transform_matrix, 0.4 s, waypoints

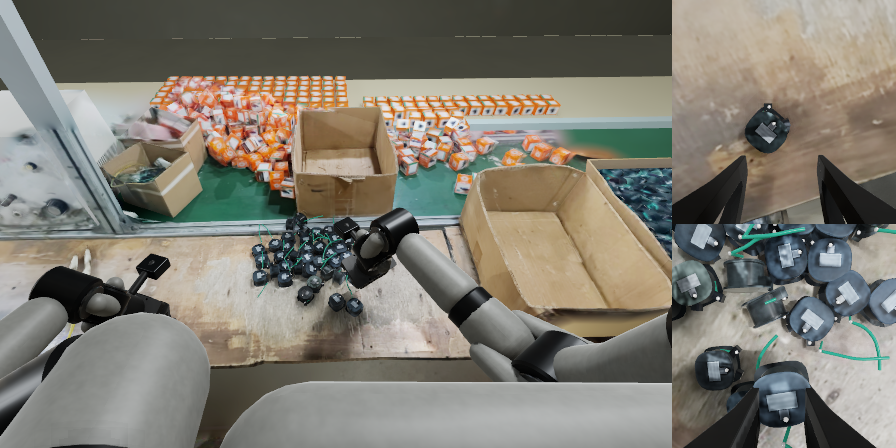R 504 10 71, 28 20 -94, 57 -82 0, 26. L 392 423 75, 32 -9 -94, -30 -95 -1, 44. Base. Camera 63 61 696, 70 0 -72, 0 -100 0
right matrix: 0.769 0.572 0.285 0.504 0.538 -0.820 0.196 0.010 0.346 0.002 -0.938 0.071; gripper: 0.026
left matrix: 0.897 -0.303 0.322 0.392 -0.288 -0.953 -0.092 0.423 0.335 -0.010 -0.942 0.075; gripper: 0.044
base: 0.000 0.000 0.000

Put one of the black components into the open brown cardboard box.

right matrix: 0.770 0.569 0.287 0.514 0.534 -0.822 0.198 -0.111 0.348 0.001 -0.937 0.156; gripper: 0.008
left matrix: 0.895 -0.327 0.304 0.411 -0.308 -0.945 -0.112 0.342 0.324 0.007 -0.946 0.075; gripper: 0.045
